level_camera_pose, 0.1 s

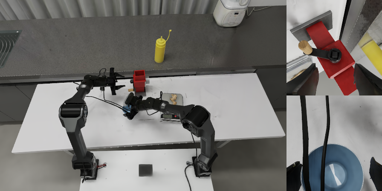R -95 910 473, -62 74 25, 38 0 93, 89. L -131 838 623, 72 55 41, -7 -54 84, 47. Camera 983, -1 85 53, 100 1 0
R476728368438574525538500593089 L467709406572555541493446584047

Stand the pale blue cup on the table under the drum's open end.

R476727368438574525537500593083 L467709406572555541493446584048
